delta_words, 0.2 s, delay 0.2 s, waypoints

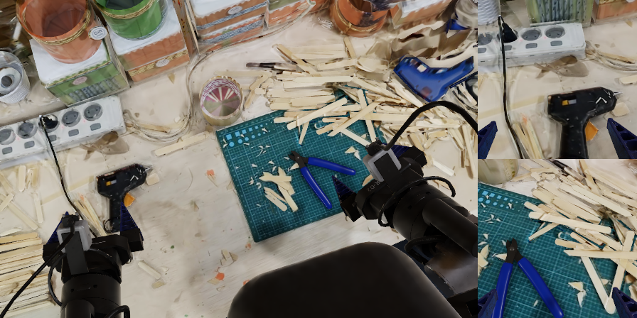R 204 1018 202, -45 65 62, 79 -4 62, 94. L -246 1021 116, -15 51 85, 99 0 17, 93. Camera 1119, 0 98 20, 100 0 0

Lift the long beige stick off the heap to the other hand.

R right 4 down 1 away 59 tipnear 2 ccw 15 tipright 8 close 21 L left 1 up 20 away 5 tipnear 17 tipright 3 close 24
